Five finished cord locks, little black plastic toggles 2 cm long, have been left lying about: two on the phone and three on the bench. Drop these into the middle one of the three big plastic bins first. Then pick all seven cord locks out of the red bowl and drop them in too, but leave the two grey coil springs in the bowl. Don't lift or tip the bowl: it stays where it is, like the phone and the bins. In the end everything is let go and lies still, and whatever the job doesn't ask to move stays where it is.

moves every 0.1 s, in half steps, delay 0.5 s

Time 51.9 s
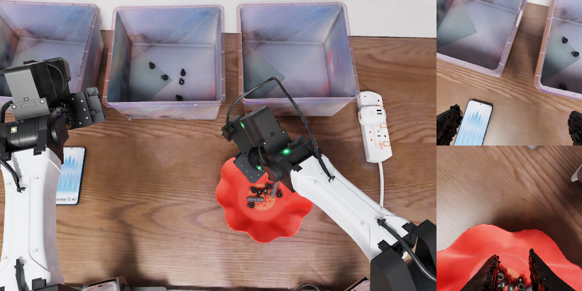C570 R516704317475591532572496569024 L423670335486578561598500522089

R505522466496492498500
R507526465495492496500
R507526465493494498500
R506524468493494498500
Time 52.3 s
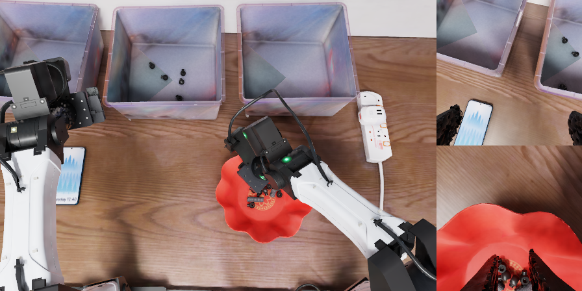C570 R518710312476593528570497571024 L423670335486578561598500522089

R506526468493494498500
R508528467495494496500
R508530467495494496500
R506526468493494498500
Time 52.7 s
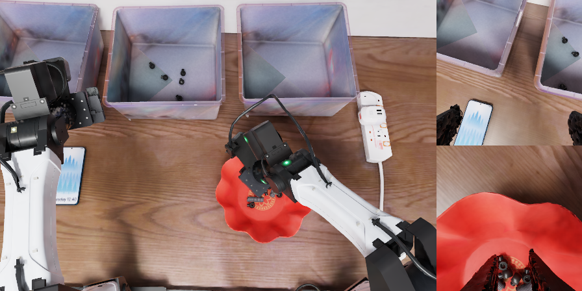C570 R519713311476594526568497573024 L423670335486578561598500522089

R504520472493496498500
R503516473495496496500
R504516475495496496500
R504516475495496496500
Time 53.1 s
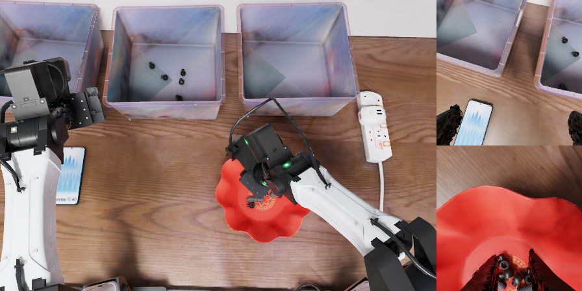C570 R519715310476594526568497574024 L423670335486578561598500522089

R505516476495496496500
R505512479
R503506488
R501502494
R500498497
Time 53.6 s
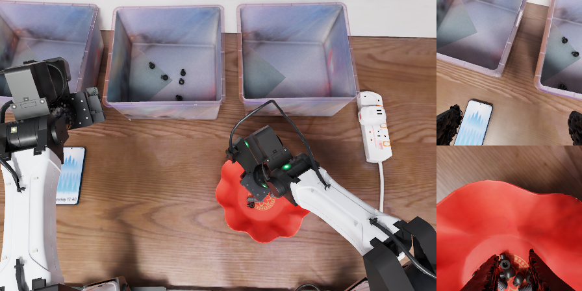C570 R519716309476594525567497574024 L423670335486578561598500522089

hold
hold
R498496501
R498496501
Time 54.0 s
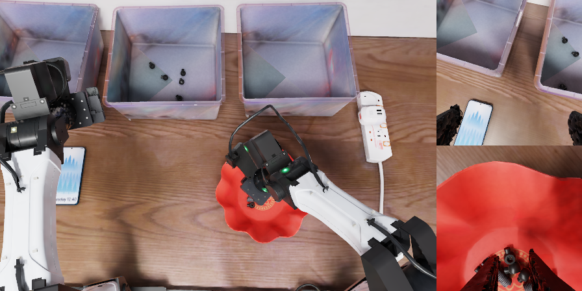C570 R520718306477595522566498575024 L423670335486578561598500522089

R498496501
R498496501
R498496501
R500496500
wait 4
R500512503
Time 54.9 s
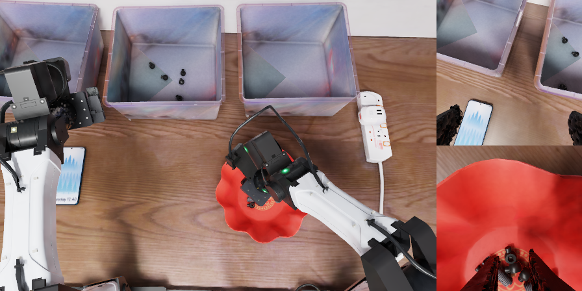C570 R520718306477595522566498576024 L423670335486578561598500522089

R499522506
R499522506
R503522500
R504522499495502496500
R504522499495502496500
R504520499495502496500
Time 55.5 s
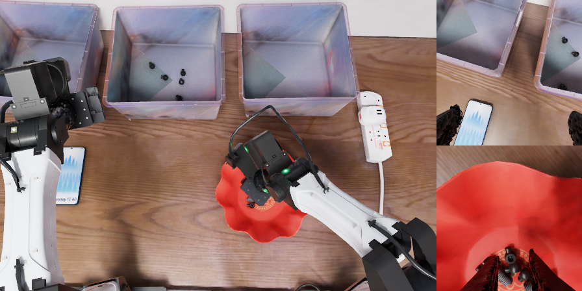C570 R519717306477594523565498576024 L423670335486578561598500522089

R503520500
R503528500495500496500
R501532502495500496500
R501538502494500495500
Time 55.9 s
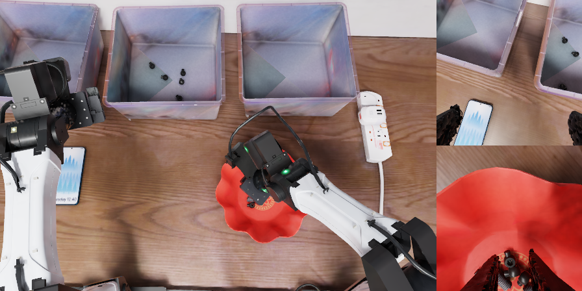C570 R519718307476594524565497576024 L423670335486578561598500522089

R503540500494500495500
R501534502494500495500
R501524502
R501512504
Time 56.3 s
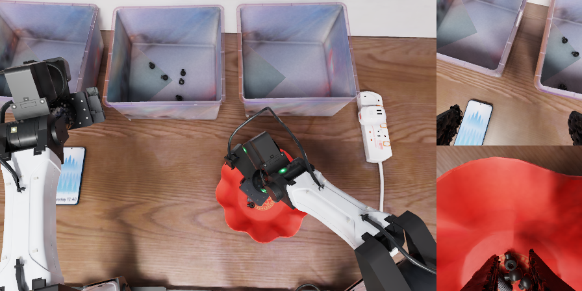C570 R519721306478595522565498576024 L423670335486578561598500522089

R498502507
R499500506
R499500506
R499500506
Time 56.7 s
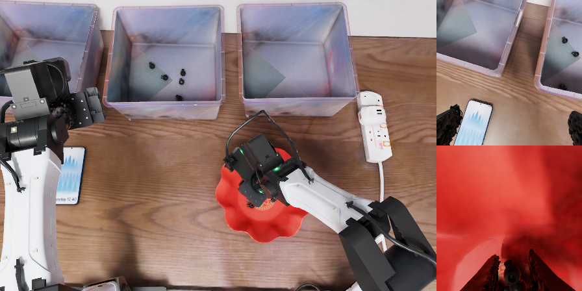C570 R520728306481597517565500576024 L423670335486578561598500522089

R499500506
R504500502
R509498496
R516498491
R519498486
R515496487
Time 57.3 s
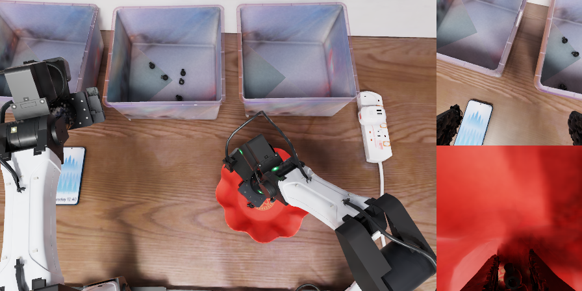C570 R520729306481597517565500576024 L423670335486578561598500522089

R514496489
R512496493
R511496494
R511496494
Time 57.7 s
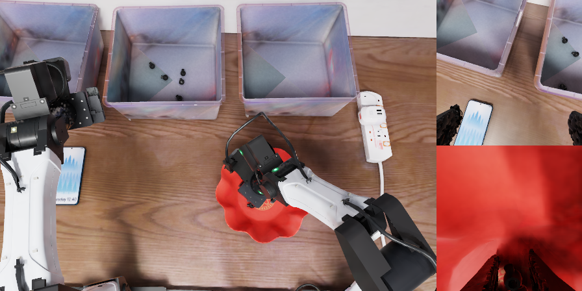C570 R520729305481597517565500576024 L423670335486578561598500522089

R511496494
R509496496500502500476
R506496498500502500476
R503496500500502500487
R501496502500500500487
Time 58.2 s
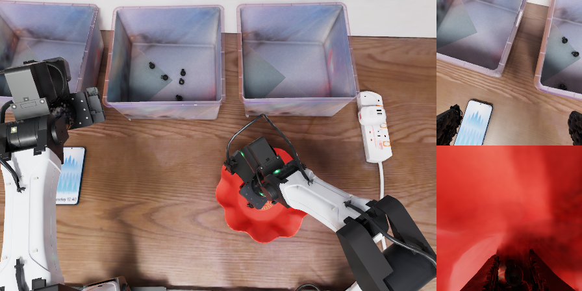C570 R521729305481597517565499576024 L423670335486578561598500522089

R500496500500500500487
R498448501509500506490
R497398502517500513490
R494408509520500513490
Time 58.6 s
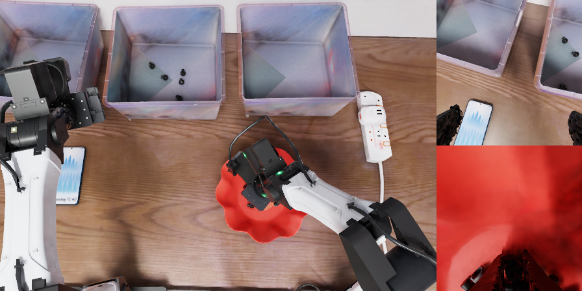C570 R522729304481597517565500576014 L423670335486578561598500522089

R491450512512500509490
R495496504
R497506502
R497506502
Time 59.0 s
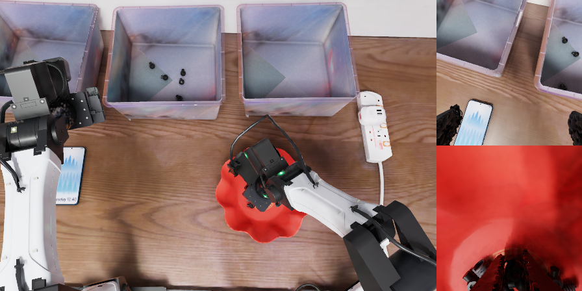C570 R523725303480596518565499576014 L423670335486578561598500522089

R497506502
R495506504
R495504504
R495498504
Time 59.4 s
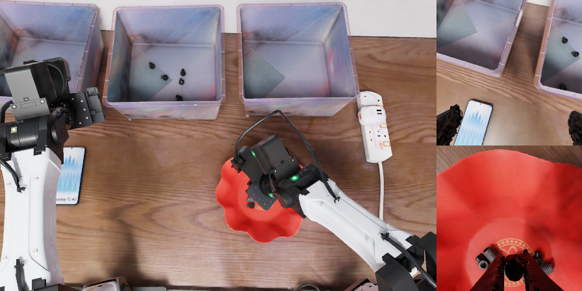C570 R522715304476594525565497576014 L423670335486578561598500522089

R495494506
R495494506
R496496505
hold
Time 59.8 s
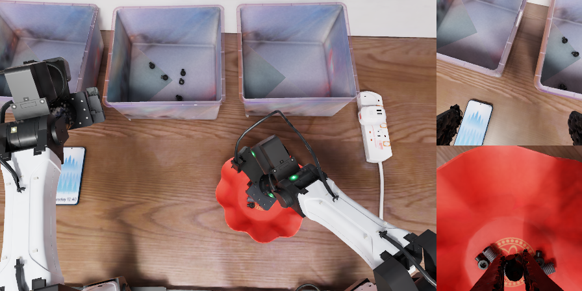C570 R522717303476594524565497576014 L423670335486578561598500522089

hold
R479466533505504504490
R462434563510508507490
R447410586516512511490
